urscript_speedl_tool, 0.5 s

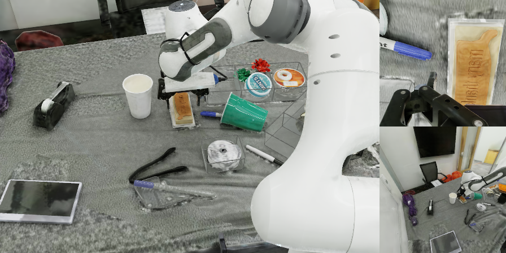R -19 901 987, 1 100 1, -99 1 -13, 83. Camera 924, 0 71 71, 100 0 0

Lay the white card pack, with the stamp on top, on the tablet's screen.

speedl(in_tool([0.000, -0.001, 0.021, 0.00, 0.00, 0.00]), a=5)
rq_move(0)
